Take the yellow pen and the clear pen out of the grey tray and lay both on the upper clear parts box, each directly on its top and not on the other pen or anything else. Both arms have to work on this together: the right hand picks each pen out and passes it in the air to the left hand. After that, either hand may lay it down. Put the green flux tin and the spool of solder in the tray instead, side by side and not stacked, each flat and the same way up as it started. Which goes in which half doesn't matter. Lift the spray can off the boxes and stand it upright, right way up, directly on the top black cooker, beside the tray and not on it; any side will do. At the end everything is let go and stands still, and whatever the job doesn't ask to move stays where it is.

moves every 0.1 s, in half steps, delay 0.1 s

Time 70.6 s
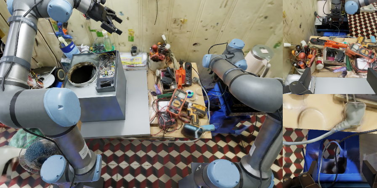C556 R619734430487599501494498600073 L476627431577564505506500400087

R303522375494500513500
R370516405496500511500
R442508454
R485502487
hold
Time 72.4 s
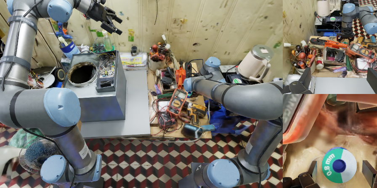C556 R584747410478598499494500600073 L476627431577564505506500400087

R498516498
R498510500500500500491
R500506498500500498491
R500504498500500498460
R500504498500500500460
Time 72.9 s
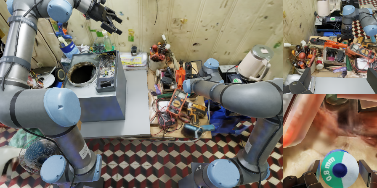C556 R583749410479598499494500600064 L476627431577564505506500400087

R500490500500500500460
R500478500500500500460
R500478500500500500460
R498476502500500500460
R500474502
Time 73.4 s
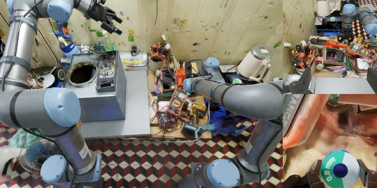C556 R583747410479598499494500600057 L476627431577564505506500400087

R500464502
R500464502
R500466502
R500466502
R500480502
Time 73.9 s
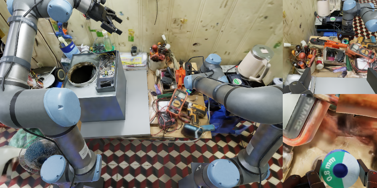C556 R583740410479598499494500600057 L476627431577564505506500400087

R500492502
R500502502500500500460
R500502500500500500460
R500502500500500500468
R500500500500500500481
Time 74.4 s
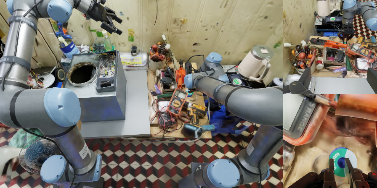C556 R583738410479598499494500600012 L476627431577564505506500400087

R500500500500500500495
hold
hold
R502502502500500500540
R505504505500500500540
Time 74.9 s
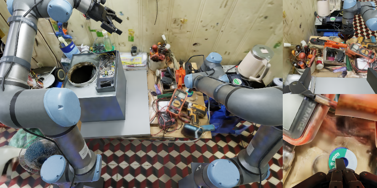C556 R583738410479598499494500600001 L476627431577564505506500400087

R505508507500500500540
R506508509500500500540
R506508509500500500540
R506506509500500500538
R506508509500500500526
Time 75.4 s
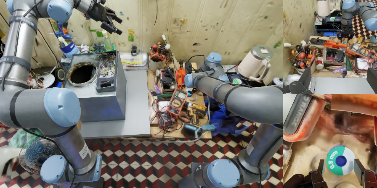C556 R584739411479598499494500600056 L476627431577564505506500400087

R506508509500500500514
R501516506
R496524503
R494532499
R494534499
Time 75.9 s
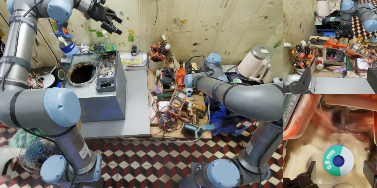C556 R585743412479598499494500600076 L476627431577564505506500400087

R494534499
R492534500
R494526499
R496518499
R500510500500500500488
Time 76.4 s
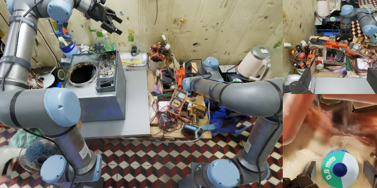C556 R583749412479598499494500600076 L476627431577564505506500400087

R500506498500498500488
R500504500500498500460
R500504498500500500460
R500492500500500500460
R500478500500500500460
